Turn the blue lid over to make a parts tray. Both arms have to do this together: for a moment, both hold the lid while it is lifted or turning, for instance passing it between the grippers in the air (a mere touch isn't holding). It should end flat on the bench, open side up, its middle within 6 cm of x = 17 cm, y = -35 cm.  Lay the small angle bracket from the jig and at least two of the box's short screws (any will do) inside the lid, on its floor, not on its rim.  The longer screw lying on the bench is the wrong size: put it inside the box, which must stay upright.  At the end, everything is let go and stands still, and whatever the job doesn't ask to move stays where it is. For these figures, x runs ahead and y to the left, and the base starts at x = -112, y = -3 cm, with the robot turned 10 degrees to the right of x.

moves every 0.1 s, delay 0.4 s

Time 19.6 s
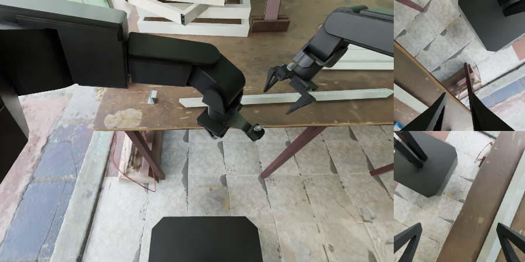C560 R558608338458588477454501589099e611530296 L512608310500600500439500420031e441531313

R503499501 B520495500
R502499500 B520495500
R502498500 B520495500
R502498500 B520495500
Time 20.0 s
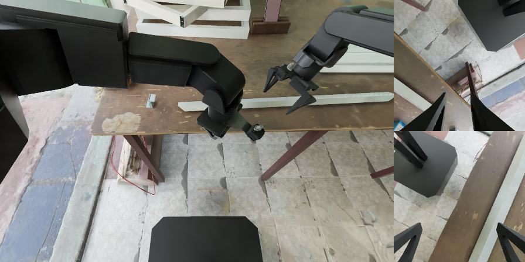C560 R559608338458588477454501589099e612531296 L512608310500600500439500421031e442532313

R502499501 B521495500
R503499501 B521496500
R502499501 B521496500
R502498500 B520496500
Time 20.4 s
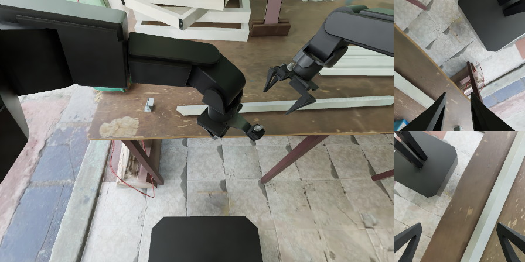C560 R558605338458588477453501588099e611528297 L512605311500600500440500420031e441529313

R502498500 B520495500
R502499501 B520495500
R502499501 B520495500
R502498500 B520495500
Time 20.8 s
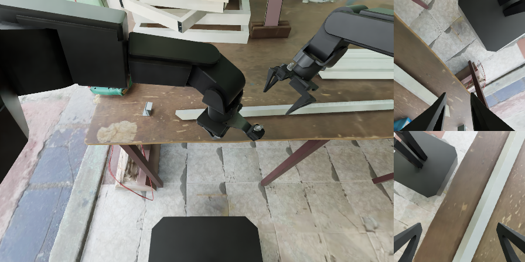C559 R559605339458588478454501589099e611528297 L512606312500600500439500421031e441529315

R502498500 B520495500
R502498501 B520495500
R502499501 B520495500
R502499501 B520496500
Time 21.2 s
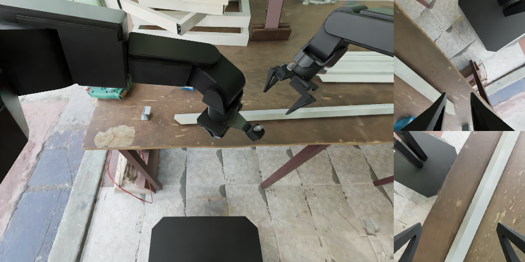C560 R558607337458588477453501588099e611530296 L512607310500600500439500420031e441531313

R502498500 B520496500
R502498500 B520496500
R502498501 B520495500
R502499501 B520495500
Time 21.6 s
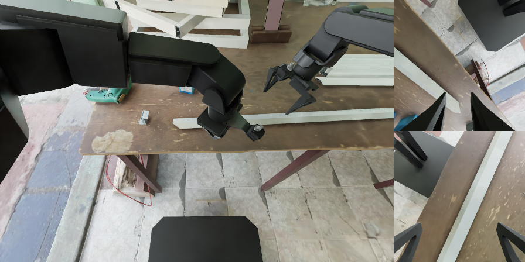C560 R554606340458588477453501588099e607528299 L508606312500600500440500420031e437529315

R502499500 B520495500
R502498500 B520495500
R502499500 B520495500
R502499501 B521495500
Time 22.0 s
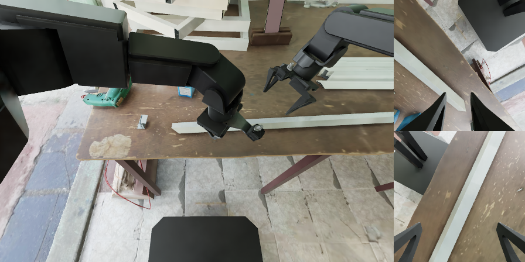C559 R560606340458588477453501588099e613529299 L514607312500600500440500420031e443530315

R502499501 B521495500
R502498500 B521496500
R502498500 B520496500
R502499501 B520496500
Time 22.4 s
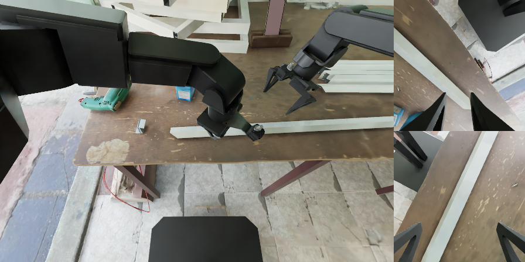C560 R561607340458588478454501589099e614530298 L515607313500600500439500421031e444530316

R502499501 B520495500
R502498500 B520495500
R502498500 B520495500
R502499500 B520495500
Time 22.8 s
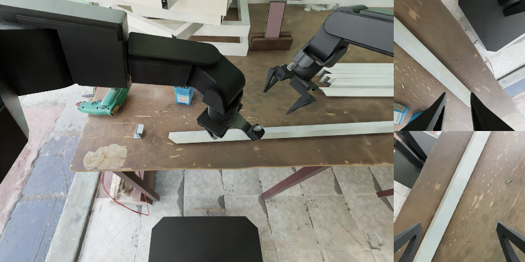C559 R561609340458588478454501589099e613531298 L514609313500600500439500421031e443532316

R502499501 B520495500
R502499501 B520495500
R502498500 B520495500
R502498500 B520496500
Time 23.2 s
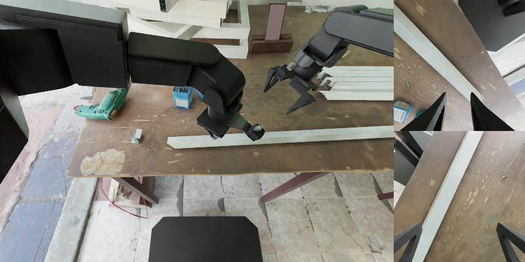C560 R557607338458588478454501589099e609530296 L510607311500600499439500421031e439531314

R502499501 B520496500
R502499501 B520496500
R502498500 B520495500
R502498500 B520495500
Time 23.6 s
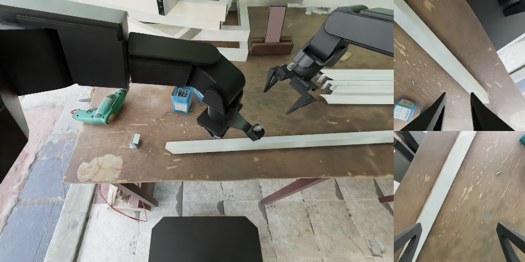C559 R557606339458588477454501589099e610529297 L510606312500600500439500421031e440530315

R502499501 B520495500
R503499501 B521495500
R502498500 B521495500
R502499500 B521495500
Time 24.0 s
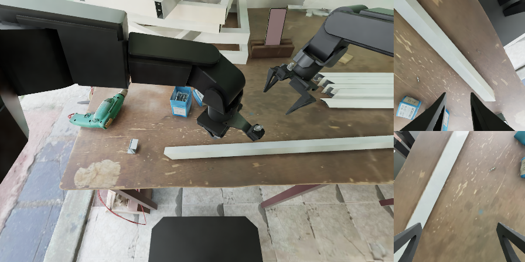C560 R556609338458588477453501589099e609531297 L510609311500600499439500420031e439532313

R502499501 B520495500
R502499501 B520496500
R502498500 B520496500
R502498500 B520496500
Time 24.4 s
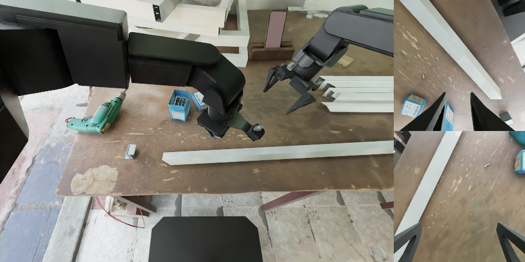C560 R558608340458588477454501589099e611531299 L512608313500600500439500421031e441531316

R502499501 B520495500
R502499501 B520495500
R502499500 B520495500
R502498500 B520495500
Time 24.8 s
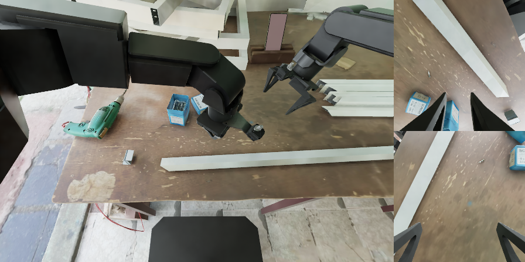C560 R555604337458588477453501588099e608526296 L509604310500600499440500420031e438527312

R502498500 B520495500
R502498501 B520495500
R503499501 B520495500
R502499501 B520496500
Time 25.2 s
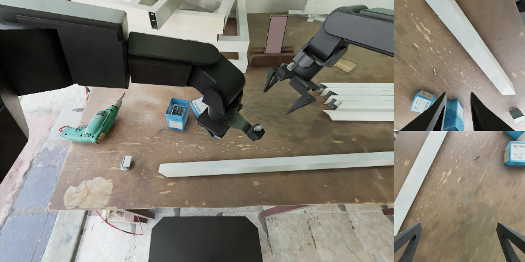C560 R559609334458588477454501589099e612531292 L513609306500600499439500420031e442532309

R502498500 B520496500
R502498500 B521496500
R503499501 B521495500
R503499501 B521495500
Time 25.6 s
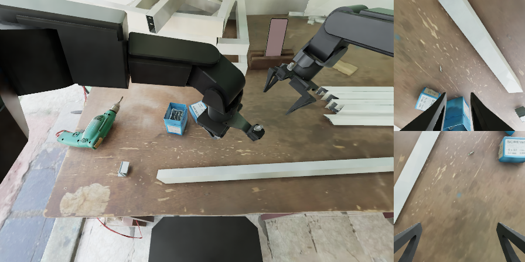C559 R561605339458588477453501588099e614528298 L515605311500600499440500420031e444528314

R502499500 B520495500
R502499500 B520495500
R502499500 B520495500
R503499501 B520495500
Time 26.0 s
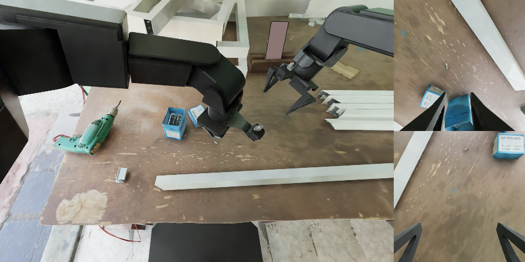C560 R560606339458588477453501588099e613529298 L514606312500600499439500420031e443530314

R503499501 B520495500
R502499500 B520496500
R502499500 B520496500
R502499500 B515497500
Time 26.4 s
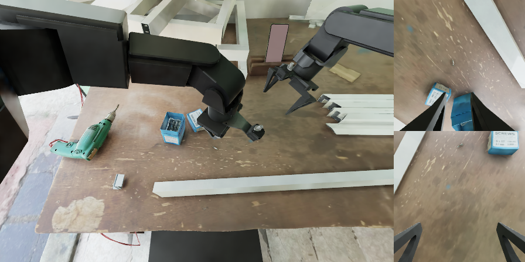C560 R562611341458588477453501588099e615534300 L516611313500600499440500420031e445535315

R503499500 B510497500
R502499500 B506498500
R502499501
R503499501
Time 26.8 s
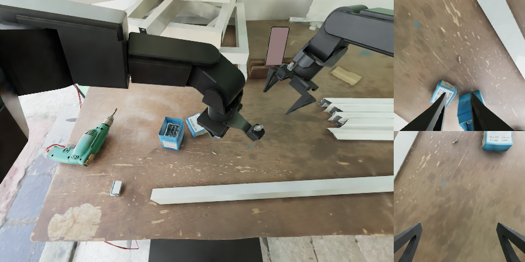C559 R558606342458588477453501588099e611528300 L512606315500600499439500420031e441529317

R502499500
R502499500
R502498500 L500514498
R502498500 L499529497500499500500
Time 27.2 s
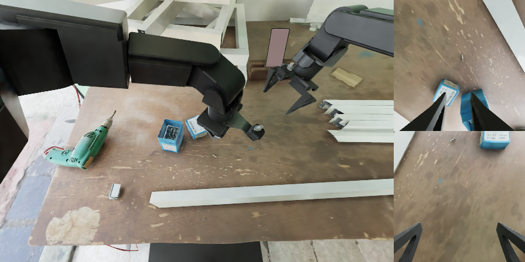C559 R559607339458588477454501589099e612530298 L513607312500600499439500421031e442532315

R502498501 L498536494499498501500
R503499501 L497542488497498502500
R502499501 L499541490
R502499500 L500536493498498500500
R502498500 L500535492498498500500
R502498500 L499532493
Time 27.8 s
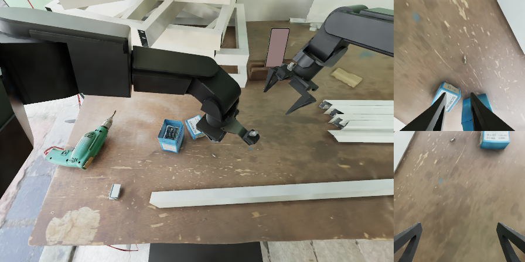C559 R559607339458588477454501589099e612530298 L512616313500600502440501420031e442536314

R502499501 L500528491498499501500
R503499501 L501522492
R502498500 L501518494
R502498500 L501517494
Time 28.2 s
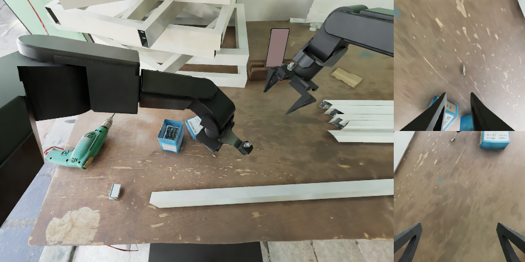C559 R559607339458588477454501589099e612530298 L511630312500600501442501419031e444545312

R502499501 L500516493
R502499501 L501512493
R502499500 L502510493
R502499500 L502511494
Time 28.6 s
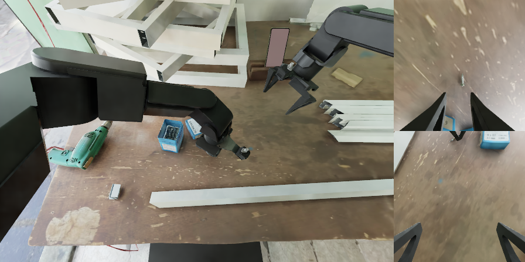C559 R559607339458588477454501589099e612530298 L511636312500600501442501418031e445548311

R502498500 L502513493
R502498500 L501514492
R503499501 L501511493
R503499501 L501508493
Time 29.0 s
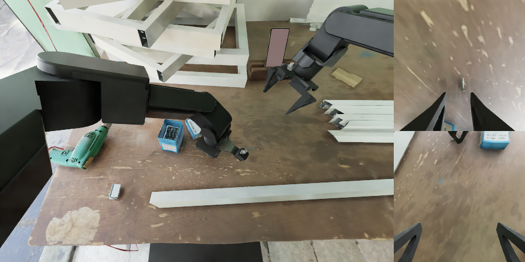C559 R559607339458588477454501589099e612530298 L511638312500600501442501418031e446550311

R502499500 L501508493e501510496
R502499500 L501508492e501510496
R502498501 L501509491
R502499500 L500508492
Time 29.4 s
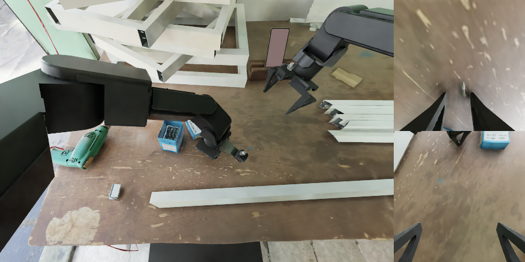C559 R559607339458588477454501589099e612530298 L511640312500600501442501418032e447551310

R502499500 L500508492
R502499500 L500508492
R502499500 L500508492
R503499501 L500508492
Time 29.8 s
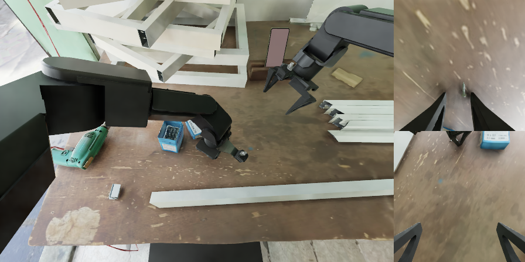C559 R559607339458588477454501589099e612530298 L511640312500600501442501419032e446552310

R502499501 L500508492
L500508492
L500508492
L500508492
L500508492
L501505491
L502503491
L504501490
L505498489
L505499489
L505499491
L504500492
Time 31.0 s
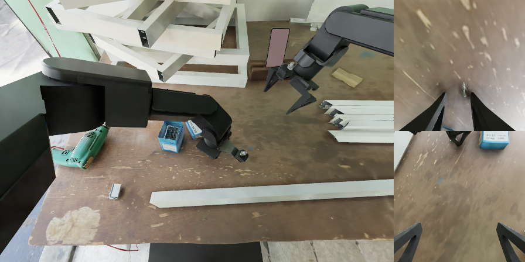C559 R560607339458588478454501589099e612529298 L511640312500600501443501418032e446552310

L504500492
L504500492
L504499492
L504500492
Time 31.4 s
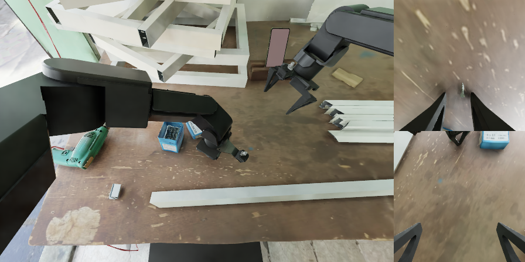C559 R560607339458588478454501589099e612529298 L511640311499600501443500418032e447552310

L504500493
L503500495
L503500495
L503500495
L503499495
L503500495
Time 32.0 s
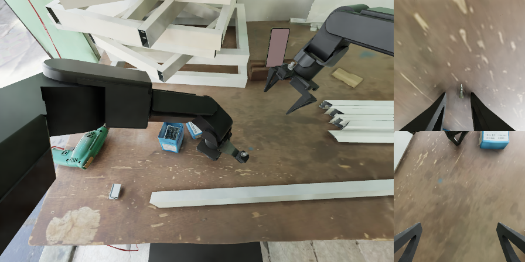C559 R560607339458588478454501589099e612529298 L512640311499600501443500418032e447552310

L503500495
L503500495
L503500495
L503500495
L502500496
L501499497
L501500497
L501500498
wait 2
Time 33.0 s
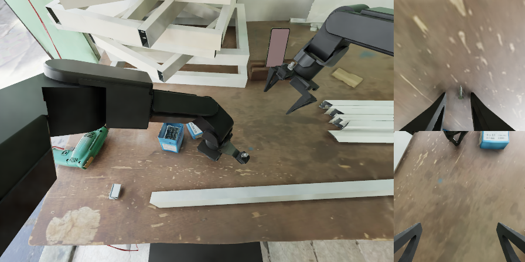C559 R560607339458588478454501589099e612529298 L512640310499600501442500418032e447552310

L501501499
L500503499
L501502499
L500502499
L500502499500499500468
L500502499500499500468
L499502500500500501482
